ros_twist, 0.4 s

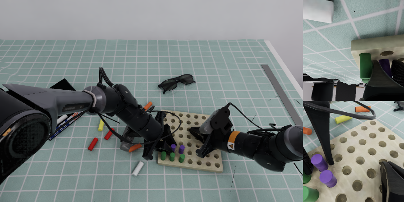R 331 -113 25, 58 60 -55, 72 -70 -1, 0. L 275 -35 31, -21 -64 -74, 95 -31 -1, 22. Camera 25 32 554, 63 -2 -78, -2 -100 2

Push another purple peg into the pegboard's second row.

right_twist: {linear: {x: 0.000, y: -0.001, z: 0.000}, angular: {x: 0.00, y: 0.00, z: 0.00}}
right_gripper: {position: 0.000}
left_twist: {linear: {x: 0.008, y: 0.032, z: 0.044}, angular: {x: 0.00, y: -0.03, z: -0.02}}
left_gripper: {position: 0.021}
